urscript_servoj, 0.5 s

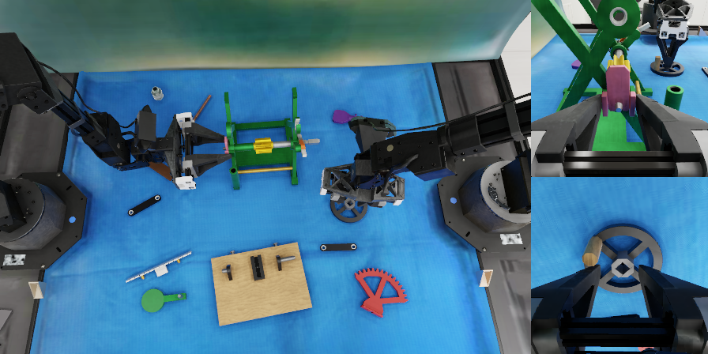R joints -4 2 44 1 42 95, 21 -184 33, 1 1 -100, -18 -98 -1, 36. L joints 31 28 58 28 -87 -3, 121 76 90, 5 -100 1, -100 -5 0, 30. Camera -207 3 771, 36 -1 -93, -3 -100 0
servoj([-0.0677, 0.0416, 0.7702, 0.0201, 0.7406, 1.6663]) # right
rq_move(119) # right
servoj([0.5431, 0.4885, 1.0068, 0.4941, -1.5198, -0.0488]) # left
rq_move(139) # left

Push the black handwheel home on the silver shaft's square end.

servoj([-0.0610, 0.0725, 0.7854, 0.0193, 0.6992, 1.6633]) # right
rq_move(116) # right
rq_move(164) # left
